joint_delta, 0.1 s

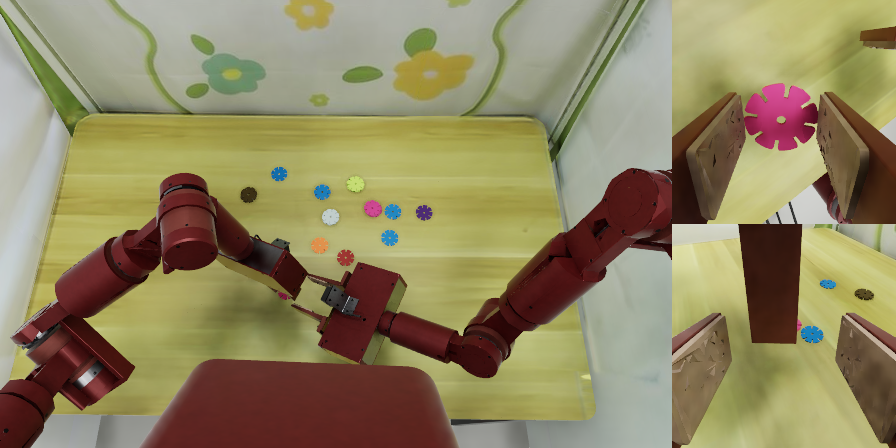R joints -2 97 106 93 -48 -61 -28, 326 41 123, 37 83 -41, 92 -40 2, 46. L joints 30 94 -38 -89 -57 103 -45, 340 82 110, -14 -35 -93, -41 -83 38, 32. Camera 120 -11 930, 38 1 -93, 4 -100 0

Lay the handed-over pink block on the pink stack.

R491510507482510511501501 L500500500500500500500493
